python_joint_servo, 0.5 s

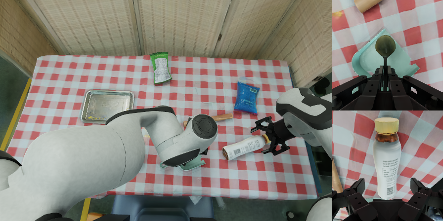R joints -9 15 -18 -130 25 122 -22, 422 -402 101, -16 40 -90, -93 -38 0, 82. L joints -6 24 -37 -130 26 146 -89, 380 -121 76, -1 0 -100, -31 -95 0, 6. Camera 231 -25 878, 37 1 -93, 4 -100 1
right.servo_j([-0.158, 0.268, -0.312, -2.270, 0.432, 2.132, -0.378])
right.gripper.move(0.082)
left.servo_j([-0.098, 0.410, -0.653, -2.264, 0.446, 2.542, -1.557])
left.gripper.move(0.006)

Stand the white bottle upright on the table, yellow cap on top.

right.servo_j([-0.154, 0.371, -0.258, -2.326, 0.541, 2.284, -0.433])
right.gripper.move(0.077)
left.servo_j([-0.182, 0.536, -0.542, -2.236, 0.577, 2.635, -1.647])
left.gripper.move(0.024)
